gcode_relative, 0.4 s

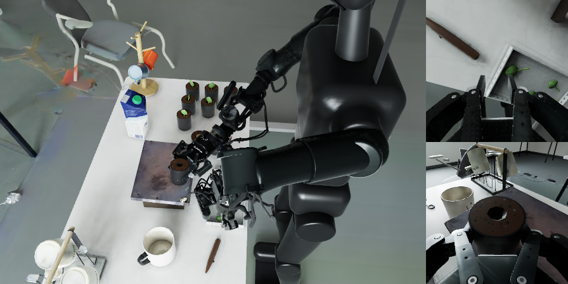R 436 57 131, 59 74 -32, 79 -62 0, 63. L 276 179 81, 11 -13 -99, 44 -88 17, 38. Camera 240 753 1057, 8 -67 -73, -99 -12 0

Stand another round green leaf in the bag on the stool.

T1 G91 G1 X0.0 Y0.0 Z0.0 A0.0 B0.0 C0.0 S52.7
T2 G91 G1 X-10.7 Y-42.2 Z2.3 A0.3 B-10.1 C-39.2 S38.4
